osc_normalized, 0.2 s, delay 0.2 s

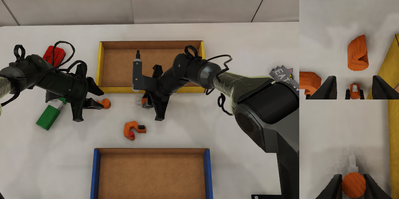R 347 16 23, -2 46 -89, 100 3 0, 19. L 338 155 59, 2 -55 -84, 100 3 0, 35. Camera -9 -11 857, 40 2 -92, 0 -100 -2

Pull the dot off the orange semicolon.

[0.000, 0.000, 0.000, 0.000, 0.000, 0.000, 1.00, 0.000, 0.000, 0.000, 0.000, 0.000, 0.000, 0.28]
